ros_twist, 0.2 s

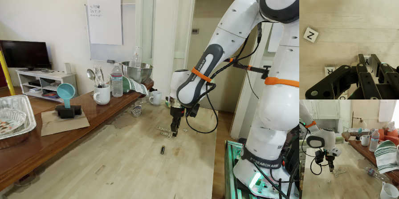R 359 -94 26, -2 1 -100, 1 100 1, 17. Camera 224 637 525, 34 -86 -39, -92 -39 4

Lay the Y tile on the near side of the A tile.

twist: {linear: {x: 0.000, y: 0.000, z: 0.000}, angular: {x: 0.00, y: -0.01, z: -0.01}}
gripper: {position: 0.000}
